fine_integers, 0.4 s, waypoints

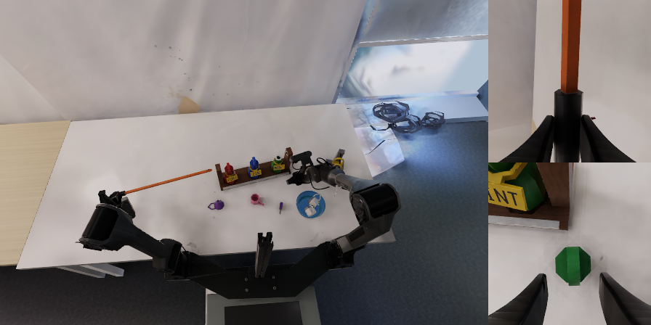R 308 -205 72, 40 13 -91, 30 -95 0, 41. L 250 536 119, 90 8 -43, -43 -10 -90, 20. Camera -183 39 1031, 52 -1 -86, -6 -100 -3
30825,-20533,7153,-29723,-4570,-6520,4106,25011,53639,11873,-16367,14096,-9401,2032

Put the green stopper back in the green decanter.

32223,-20158,4895,-29678,-4642,-6593,4006,25024,53604,11916,-16377,14082,-9446,0
